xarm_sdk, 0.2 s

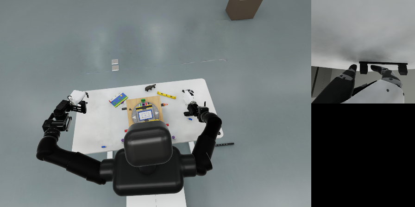R 574 -370 10, 55 -53 -65, 68 73 -2, 28, tips -3 142 198, -3 173 212, -20 118 166, -41 123 160, -62 131 156. L 512 415 174, 27 -25 -93, 92 -20 32, 31, tips 13 117 202, 14 168 216, 27 115 170, 49 119 164, 70 124 158. Camera -108 -35 1151, 49 -3 -87, -8 -100 -1
right.set_servo_cartesian([574.1, -369.7, 10.1, -178.0, 49.6, 138.6])
right.set_gripper_position(261)
right.move_thumb(-3.3, 142.0, 198.4)
right.move_index(-2.6, 172.7, 211.5)
right.move_middle(-19.5, 118.0, 166.2)
right.move_ring(-41.2, 123.4, 160.2)
right.move_little(-62.4, 131.0, 156.1)
left.set_servo_cartesian([511.9, 415.0, 173.7, 160.9, 10.1, 74.1])
left.set_gripper_position(276)
left.move_thumb(13.2, 116.5, 202.0)
left.move_index(14.2, 168.0, 215.7)
left.move_middle(26.8, 115.4, 169.8)
left.move_ring(48.8, 119.4, 163.8)
left.move_little(70.2, 124.5, 157.8)

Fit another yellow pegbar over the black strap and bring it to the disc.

right.set_servo_cartesian([574.8, -369.7, 11.5, -178.2, 49.7, 138.6])
right.set_gripper_position(314)
right.move_thumb(-3.3, 142.4, 198.1)
right.move_middle(-19.5, 118.0, 166.1)
left.set_servo_cartesian([511.9, 415.2, 173.7, 160.8, 10.1, 74.1])
left.set_gripper_position(268)
left.move_thumb(13.2, 116.4, 202.0)
left.move_index(14.2, 168.6, 215.7)
left.move_ring(48.7, 119.4, 163.7)
